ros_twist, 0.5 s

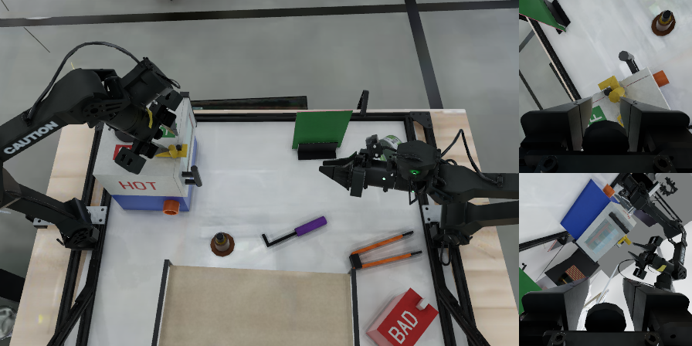R 92 -135 241, 26 95 -18, -66 31 68, 39. L 134 202 285, 18 -35 -92, -79 50 -34, 29. Camera -304 9 1034, 43 0 -90, -1 -100 -1

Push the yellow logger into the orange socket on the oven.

right_twist: {linear: {x: -0.005, y: 0.029, z: 0.003}, angular: {x: -0.11, y: -0.11, z: 0.07}}
right_gripper: {position: 0.040}
left_twist: {linear: {x: 0.000, y: 0.000, z: 0.001}, angular: {x: 0.00, y: 0.00, z: 0.00}}
left_gripper: {position: 0.028}
